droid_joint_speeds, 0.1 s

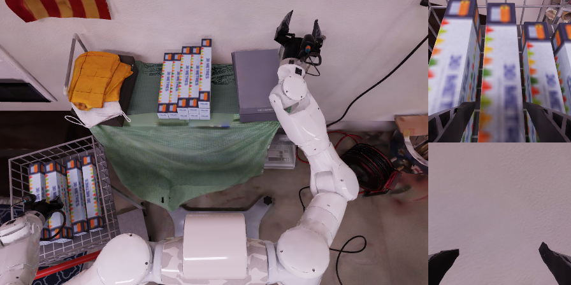R joints -30 -53 50 -89 66 9 -49, 690 -270 379, 95 -25 16, -20 -94 -29, 88. L joints 4 36 27 -96 -78 19 -13, 208 634 -41, 59 17 -79, 29 -96 1, 58. Camera 18 1 1024, 38 0 -93, 0 -100 0

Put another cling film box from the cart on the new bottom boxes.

[0.00, 0.00, 0.00, 0.00, 0.00, 0.00, 0.00, 0.01, -0.03, -0.04, 0.11, 0.04, 0.00, -0.09, 0.02, 0.35]
